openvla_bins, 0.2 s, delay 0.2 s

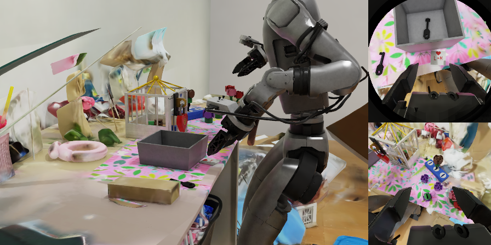R 177 -165 1517, -80 60 6, -9 -22 97, 82. L 79 61 1093, -52 69 51, 53 -21 82, 64. Camera 368, 0 -97 -24

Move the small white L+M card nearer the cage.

128 128 128 128 128 128 255 128 128 128 128 128 128 198
